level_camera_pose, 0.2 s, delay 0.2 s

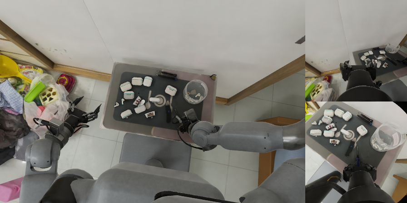R 158 1011 102, -12 97 23, 89 0 45, 14. L -275 834 183, 31 60 74, 92 1 -40, 88. Camera 1023, 0 98 21, 100 0 0
R540753276488597523589500545014 L431708296531560574592501460088

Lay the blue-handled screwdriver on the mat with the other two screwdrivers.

R539748276488596523589500546000
